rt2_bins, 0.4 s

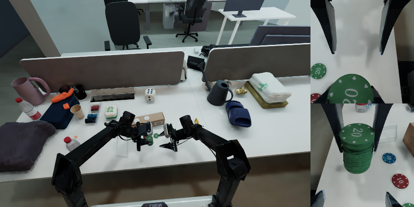R 335 -63 121, -2 92 -40, 100 2 -1, 66. L 336 3 144, 1 -72 -69, -100 -2 1, 39. Camera -41 -13 867, 67 -4 -75, -7 -100 -1

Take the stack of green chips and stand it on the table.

0 128 148 126 129 127 129 80 128 128 128 128 128 128 182
